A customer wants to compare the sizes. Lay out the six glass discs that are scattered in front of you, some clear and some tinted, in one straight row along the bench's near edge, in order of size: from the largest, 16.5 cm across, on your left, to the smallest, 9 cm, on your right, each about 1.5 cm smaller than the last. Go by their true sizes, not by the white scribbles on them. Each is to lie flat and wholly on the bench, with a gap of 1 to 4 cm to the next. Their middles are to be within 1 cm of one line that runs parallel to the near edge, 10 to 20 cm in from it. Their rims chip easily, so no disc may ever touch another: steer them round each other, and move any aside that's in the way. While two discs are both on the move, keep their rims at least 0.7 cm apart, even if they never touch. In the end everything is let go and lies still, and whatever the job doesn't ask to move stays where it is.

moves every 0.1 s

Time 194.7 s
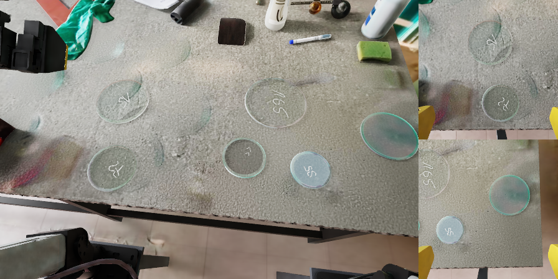C563 R589565301505589546599501488094 L428565319505589546599501487094

R495506501500497500472 L499506502498502500500
R491513501499493500472 L497513504495505500500
R483522502499488499487 L494524508491509501500
R474525502501482499500 L493533511488512501500
R474520501502483500500 L494531509489512501500
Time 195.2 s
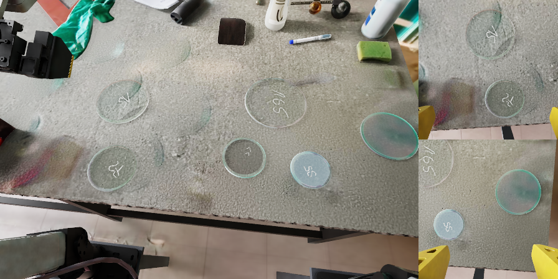C563 R585575302500591541600500500067 L426573322507593536598501480094

R474520500502482500500 L494531509490514502500
R472522502502481500500 L494530509490515503500
R473522501501482501500 L494528510491514502500
R472523502501481501500 L493531511490514503500
R472524502502480501500 L491533511490515504500
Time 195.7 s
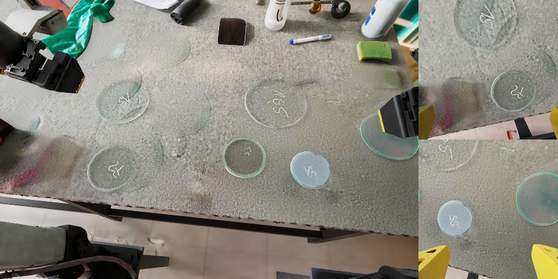C563 R577586303492592539598501519067 L425584325509597522594499466094

R473521501502481501500 L491530510491514505500
R472522501502481501500 L489532511491514506500
R471523503502480500500 L488532511491514507500
R473522501501481501500 L489531510491513507500
R473523501501481501500 L489533510491514508500
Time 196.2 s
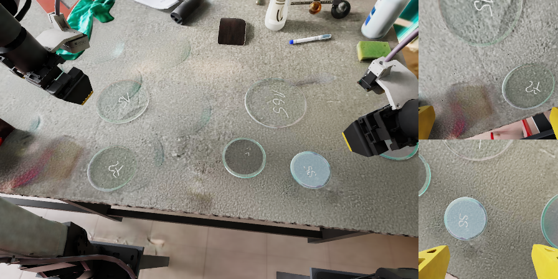C563 R566599303482592534590500545067 L422598329507600505586497450094

R472527503500480501500 L489534511491515509500
R473527502499482501500 L490531509491514508500
R471527504500480500500 L490530512491515510500
R467525507503478500500 L489528517493517512500
R473518505502482501500 L491520516496514510500
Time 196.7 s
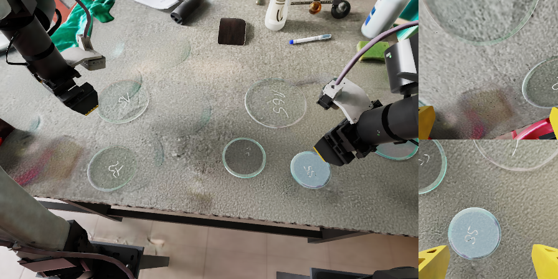C563 R556611306476592530576499565067 L418612333497600492577497436094

R473519505502481501500 L490517520498515511500
R469519510504479500500 L488515525499516513500
R473516507503482500500 L490512523499513511500
R477521500499484500500 L491517516496512510500
R481523499499487500500 L491518513496510509500
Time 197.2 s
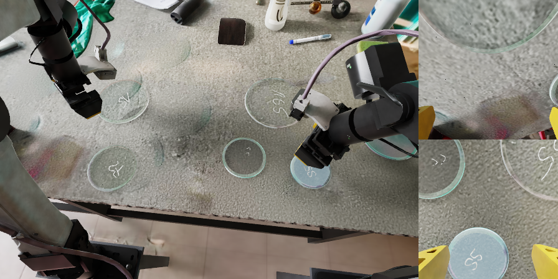C563 R548619309471592526560496580067 L415620337485598487566501425094

R480525498497487500500 L492520512496510509500
R482523496497489500500 L494519511496509508500
R485517498498491501500 L495515509496507506500
R488513497498492501500 L496513506497506505500
R490511496498494502500 L496510506498505504500
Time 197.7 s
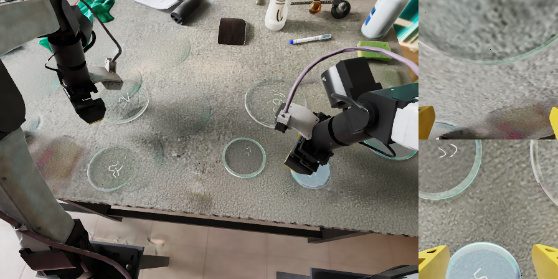C563 R544627308471594519551498586067 L413627339478596482560499420094

R490510496498495502500 L497508506498505504500
R490509496498495502500 L498509504497504504500
R490508497498495502500 L499510504497504503500
R491508497498496502500 L499509504498503503500
R491508497499496501500 L499508504499503503500
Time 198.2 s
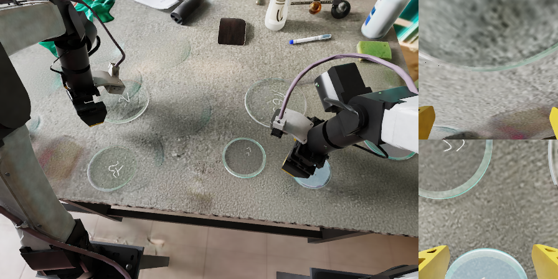C563 R542631307470594515547500588067 L413630339475595480558498418094

R492505497499497502500 L499506504499503503500
R493503498499497502500 L499505503499503502500
R494501499 L500504502499502502500
R494501499 L500504502
R494500500 L500504502
